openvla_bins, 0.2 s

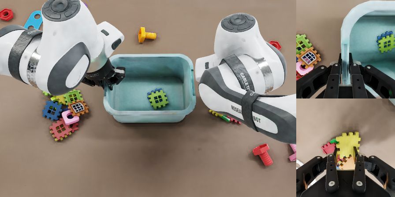R 235 23 887, 15 53 83, -63 -60 49, 36. L -115 -36 830, 11 37 92, 99 -5 -10, 14. Camera 856, 1 -38 -93

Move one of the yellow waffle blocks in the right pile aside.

132 119 103 132 120 132 0 128 128 128 128 128 128 0
